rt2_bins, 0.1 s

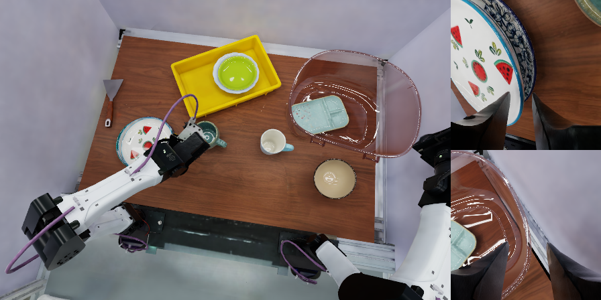R 351 -542 235, 75 -47 -46, -54 -84 -4, 44. L 239 214 79, 43 34 -84, -28 -83 -48, 25. Camera 134 -12 794, 20 5 -98, 15 -99 -2

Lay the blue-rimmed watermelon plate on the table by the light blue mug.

0 128 128 128 128 128 128 126 129 129 127 129 128 127 181
